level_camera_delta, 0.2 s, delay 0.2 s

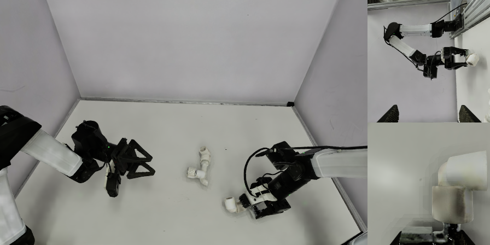R 232 648 338, -47 88 -6, -34 -11 94, 55. L -85 492 374, 94 0 -34, 4 100 9, 64. Camera 682, 1 66 75, 100 -2 0

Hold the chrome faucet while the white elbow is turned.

R519513474489501492460 L494504495497501502501
